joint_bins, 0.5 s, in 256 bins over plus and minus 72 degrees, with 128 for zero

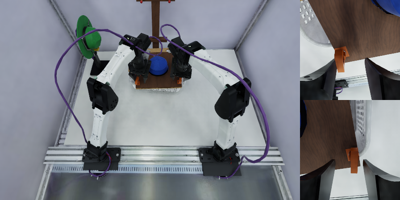R joints 29 113 110 -69 14 36, 379 -115 164, 39 -7 -92, -16 -99 0, 50. L joints -29 129 135 -87 -1 -14, 376 100 162, 15 -6 -99, -23 -97 2, 49. Camera -117 18 842, 47 4 -88, 0 -100 -4

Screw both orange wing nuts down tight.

128 128 129 127 129 128 148 127 128 129 129 128 128 148
